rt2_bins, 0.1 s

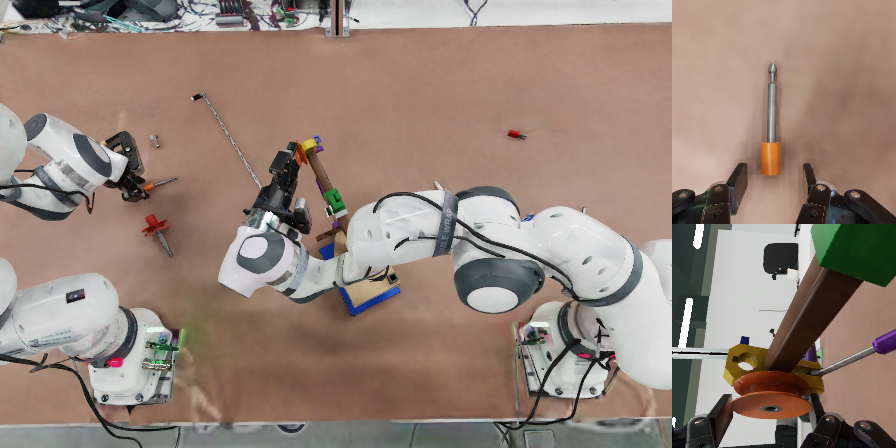R 396 116 209, 94 -33 -7, -9 -5 -100, 64. L 401 567 21, 8 -17 -98, -91 -42 0, 46. Camera -85 18 1042, 34 0 -94, -1 -100 -1

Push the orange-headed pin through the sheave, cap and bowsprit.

0 128 128 128 128 128 128 186 128 128 128 128 128 128 118
